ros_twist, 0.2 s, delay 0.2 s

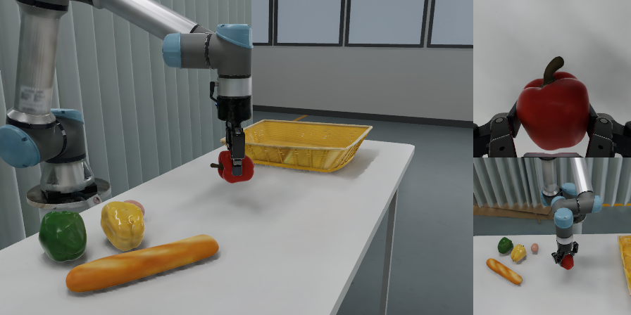R 499 283 87, -1 1 -100, -92 40 1, 66. Camera 1364 -224 393, -83 49 -27, 51 86 0

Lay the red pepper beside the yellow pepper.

twist: {linear: {x: 0.059, y: -0.142, z: -0.026}, angular: {x: -0.01, y: -0.02, z: -1.13}}
gripper: {position: 0.025}
